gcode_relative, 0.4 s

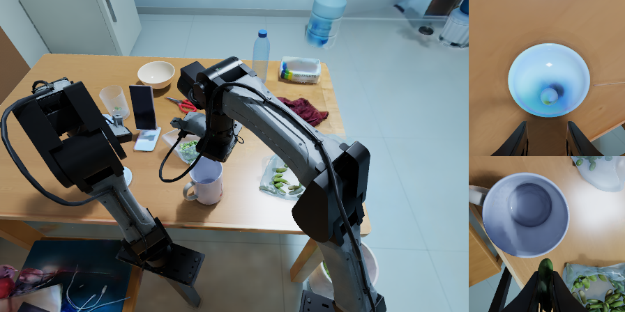R 224 149 188, 9 10 -99, 99 -11 8, 10. L 163 476 90, 0 0 -100, -45 -89 0, 31. Camera -124 -6 698, 57 19 -80, 32 -95 0

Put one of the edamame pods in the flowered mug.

T1 G91 G1 X-4.1 Y7.1 Z0.3 A0.0 B-0.2 C-0.1 S7.8
T2 G91 G1 X0.0 Y0.0 Z0.0 A0.0 B0.0 C0.0 S31.9
